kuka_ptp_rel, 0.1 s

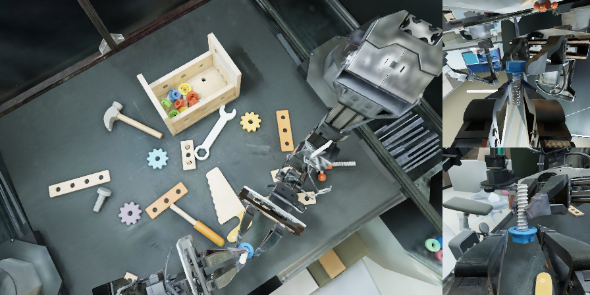R joints 24 33 43 1 -79 0, -204 -9 91, -40 92 4, 92 40 -1, 33. L joints -33 32 41 -20 -80 16, -207 5 117, -22 -97 10, 96 -20 18, 10. Camera -120 -7 713, 20 -12 -97, -55 -84 -1

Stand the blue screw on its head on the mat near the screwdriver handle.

R: PTP_REL {A1 0.00, A2 0.00, A3 0.00, A4 0.00, A5 -0.17, A6 0.00}
R: GRIP(15.4)
L: PTP_REL {A1 0.00, A2 0.02, A3 -0.02, A4 0.01, A5 0.30, A6 0.04}
L: GRIP(24.8)
